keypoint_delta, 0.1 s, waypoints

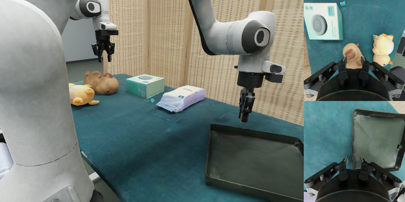R 323 287 557, -4 99 -13, -34 -14 -93, 40. L -264 162 1010, 0 100 0, -65 0 -76, 48. Camera 364, 0 38 92, 100 0 0

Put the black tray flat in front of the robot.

R500519500502501504499499496 L500500499497500498503500506
